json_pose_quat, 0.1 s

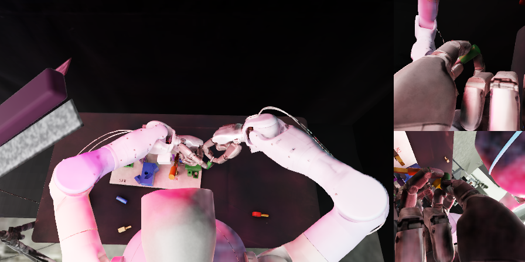R 373 -95 278, -48 41 -78, -77 -61 16, 5, tips -45 -82 194, -43 -94 193, -28 -74 101, -8 -76 93, 11 -84 84. L 356 -82 261, -84 -53 6, 32 -59 -74, 13, tips -44 85 191, -44 106 191, -28 79 96, -7 80 91, 12 87 82. Camera 74 -35 1201, 41 -1 -91, -3 -100 0
{"right": {"position": [0.373, -0.095, 0.278], "rotation": [0.076, -0.837, 0.433, 0.326], "gripper": 0.005, "thumb": [-0.045, -0.082, 0.194], "index": [-0.043, -0.094, 0.193], "middle": [-0.028, -0.074, 0.101], "ring": [-0.008, -0.076, 0.093], "little": [0.011, -0.084, 0.084]}, "left": {"position": [0.356, -0.082, 0.261], "rotation": [0.097, -0.524, -0.441, 0.723], "gripper": 0.013, "thumb": [-0.044, 0.085, 0.191], "index": [-0.044, 0.106, 0.191], "middle": [-0.028, 0.079, 0.096], "ring": [-0.007, 0.080, 0.091], "little": [0.012, 0.087, 0.082]}}

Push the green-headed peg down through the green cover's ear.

{"right": {"rotation": [0.076, -0.837, 0.433, 0.325], "gripper": 0.017}, "left": {"gripper": 0.000}}
